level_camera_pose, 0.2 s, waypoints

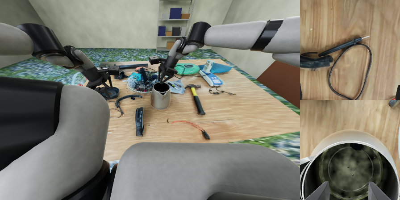R 60 266 415, -39 91 -10, -25 0 97, 30. L -207 274 324, 28 96 6, 16 1 -99, 74. Base. Camera 449, -1 71 70, 100 1 0
R515566354461591490475500597030 L448568331528596506516501401074 B500500500

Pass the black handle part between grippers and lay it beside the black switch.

R519562348450585488475500597070 L452570333532595500497501400076
